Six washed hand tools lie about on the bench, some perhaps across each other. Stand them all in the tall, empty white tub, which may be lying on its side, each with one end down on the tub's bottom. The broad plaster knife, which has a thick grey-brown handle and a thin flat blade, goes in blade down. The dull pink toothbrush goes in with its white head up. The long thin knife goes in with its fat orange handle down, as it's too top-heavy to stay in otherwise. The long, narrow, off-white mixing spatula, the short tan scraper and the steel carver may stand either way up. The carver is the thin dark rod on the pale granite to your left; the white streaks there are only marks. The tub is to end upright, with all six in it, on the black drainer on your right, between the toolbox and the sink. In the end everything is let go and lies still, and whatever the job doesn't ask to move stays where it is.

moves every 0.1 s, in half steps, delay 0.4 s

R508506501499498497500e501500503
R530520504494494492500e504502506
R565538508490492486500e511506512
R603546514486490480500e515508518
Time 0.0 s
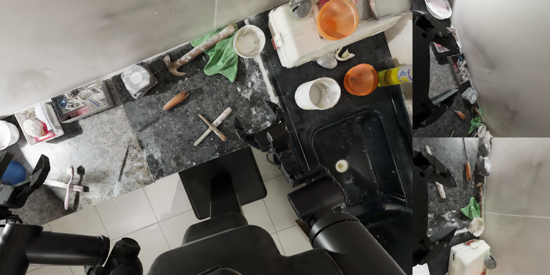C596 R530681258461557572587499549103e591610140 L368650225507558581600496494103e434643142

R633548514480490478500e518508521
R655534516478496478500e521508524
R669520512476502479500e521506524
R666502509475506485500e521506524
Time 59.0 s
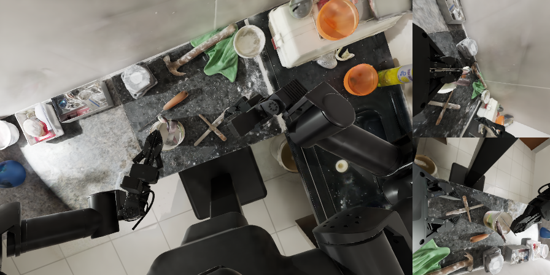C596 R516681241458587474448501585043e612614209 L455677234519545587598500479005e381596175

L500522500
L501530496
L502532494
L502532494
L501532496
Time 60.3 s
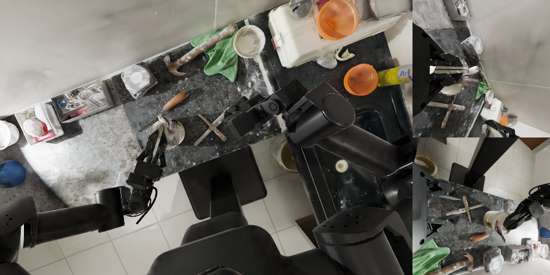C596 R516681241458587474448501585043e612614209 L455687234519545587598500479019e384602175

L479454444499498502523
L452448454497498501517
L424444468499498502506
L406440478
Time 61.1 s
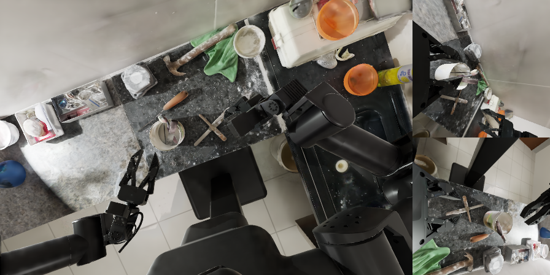C596 R516681241458587474448501585043e612614209 L444671216521547586597499476043e375584159

L414440479501502504500
L416444473
L414444472
L448468484
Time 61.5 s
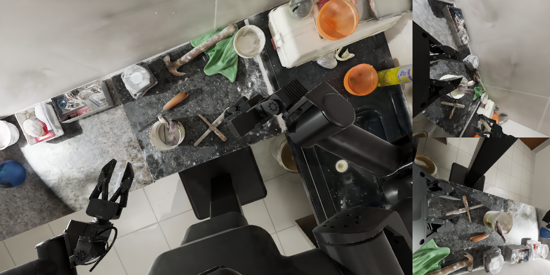C596 R516681241458587474448501585043e612614209 L426657212519545587598498480043e373566157

L480492495
hold
hold
hold
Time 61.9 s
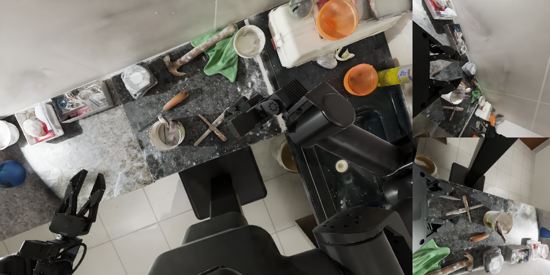C596 R516681241458587474448501585043e612614209 L412647207519545587598499479043e375555164

R492500497499498502500e496504501
R474500495502492507500e486514504
R448500491507482511500e474528508
R425498485509472516500e459542515
R401494474512462519500e443550525
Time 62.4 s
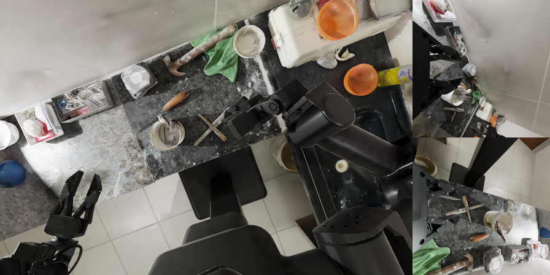C596 R516681241458587474447501585043e611615210 L412647207519545587598499479043e375554164

R385490466518452521500e427554534
R370484453524442523500e413552544
R367482445529434521500e399546552
R370482434536426519500e388536561
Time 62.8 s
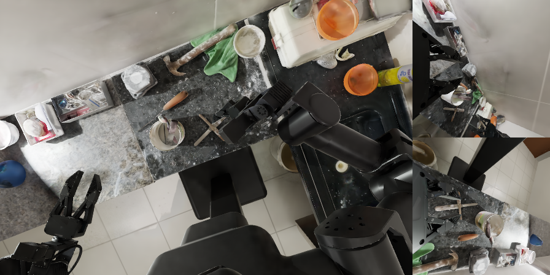C596 R502681238455585471433489573043e604621213 L411647207519545587598500479043e375554164

R380484431543420517500e382522567
R398492433549414511500e377508569
R416500443555414506500e374492571
R434506458558416503500e380478566
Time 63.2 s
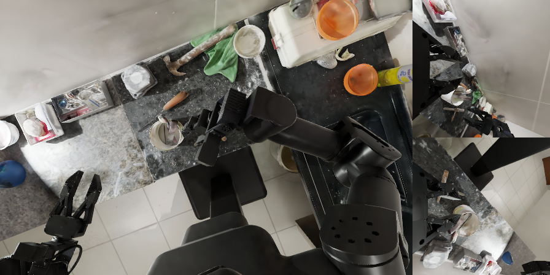C596 R476678226458585468411467531043e585630222 L411647207519545587598500479043e375554164

R453512477559420499500e389468559
R467516497560428498500e400462550
R478516514557438494500e414460540
R484512522549450494500e430462531
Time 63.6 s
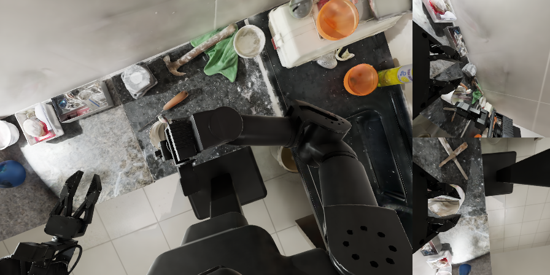C596 R460679214470593480415464461043e562630234 L411647207519545587598500479043e375554164

R488508523535464495500e448470522
R494504517522478497500e470480513
R497500509510492497500e485490506
R499500504
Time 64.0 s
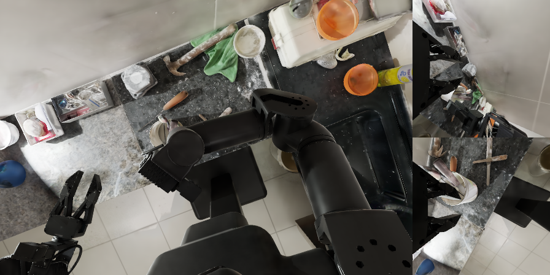C596 R455682215477597506443491418043e545624242 L411647207519545587598500479043e375554164

hold
hold
hold
R494520504
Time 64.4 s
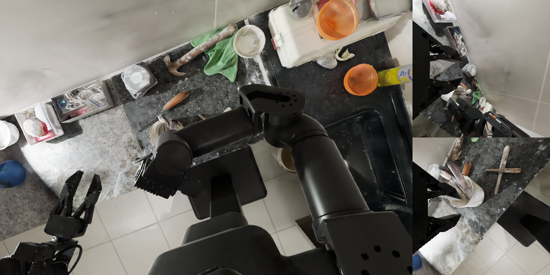C596 R454683217478597512450500413043e540621244 L411647207519545587598500479043e375554164

R491542507
R496530505
R497528501
R493532502e494494504
R497534503e494494504
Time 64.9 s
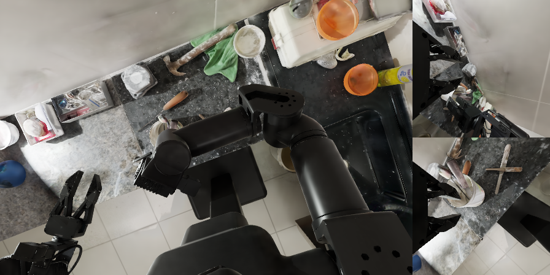C596 R453687218478597513450500413043e539621244 L411647207519545587598500479043e375554164

R498516506
R497512503
R495516502
R495516502
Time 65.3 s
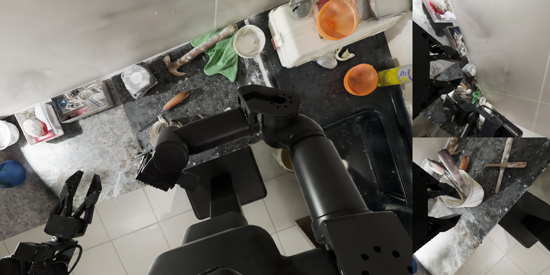C596 R452693219478597512451500413043e538621244 L411647207519545587598500479043e375554164

R497516501
R497516501
R498516499
R498512499
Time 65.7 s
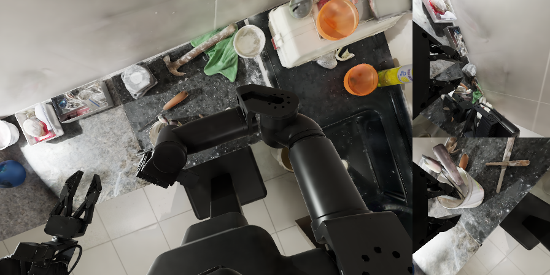C596 R451696220478597513450500413043e538621244 L411647207519545587598500479043e375554164

R499508497500498500460
R499504497500498500460
R499502497500500500467
R501500498500500500487
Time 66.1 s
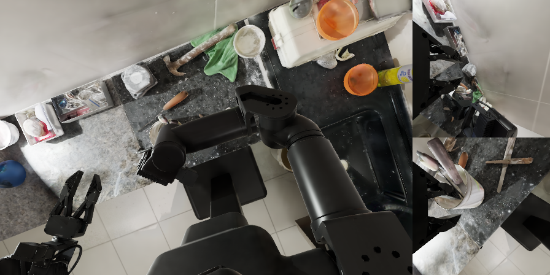C596 R451698220478597513450500413043e537621243 L411647207519545587598500479043e375554164

R501500498500500500494
R501500498500500500494
R501500498500500500494
R501476498
